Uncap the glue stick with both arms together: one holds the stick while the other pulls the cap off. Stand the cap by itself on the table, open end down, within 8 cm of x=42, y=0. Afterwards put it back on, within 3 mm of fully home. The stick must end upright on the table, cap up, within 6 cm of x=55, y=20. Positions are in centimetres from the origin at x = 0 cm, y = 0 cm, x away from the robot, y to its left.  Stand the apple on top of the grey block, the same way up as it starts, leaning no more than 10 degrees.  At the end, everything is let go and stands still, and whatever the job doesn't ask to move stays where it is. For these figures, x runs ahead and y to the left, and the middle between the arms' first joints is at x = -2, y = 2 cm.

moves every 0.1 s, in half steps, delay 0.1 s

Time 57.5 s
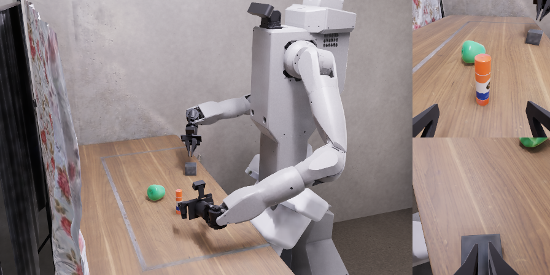C520 R483708744498570429400501504020e573671844 L485707631450517585586500551088e611662614

R477484475507474505540
R467476469509466505540
R462474469508468507533
R468478477506476507517
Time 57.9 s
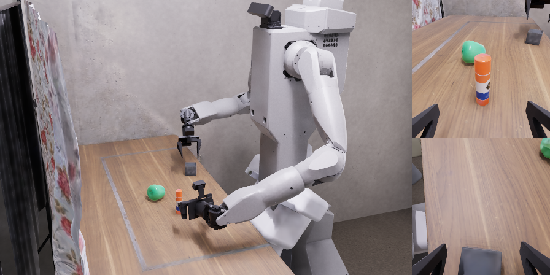C520 R482706738511573433401501485078e561670844 L485707631450517585586500551088e611662614

R470480476507478505506
R483488483506482502500
R481488476506478502500
R481484482503484503500
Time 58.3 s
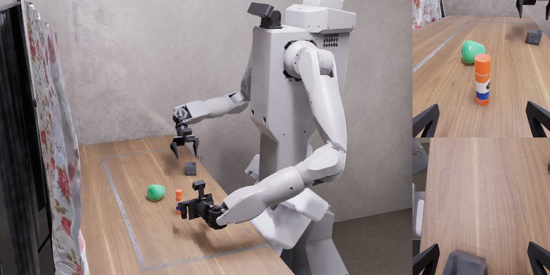C520 R479704734520576438405501469089e547669840 L485707631450517585586500551088e611662614

R473482475505476504500
R474480467507468505500
R469484457510460508500
R460476451507460511500e394474452
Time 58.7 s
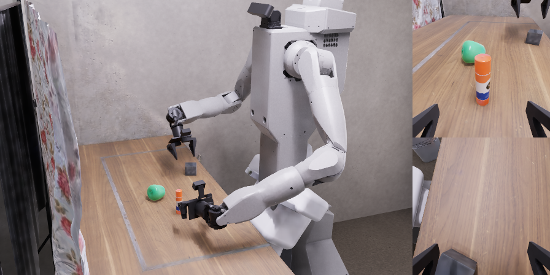C520 R477703730530579446412502453089e537668836 L485707631450517585586500551088e611662614

R460480447507458511500e395468449
R461488449509454510500e395466444
R459490449509452510500e396464436
R457488444508450512500e396460430
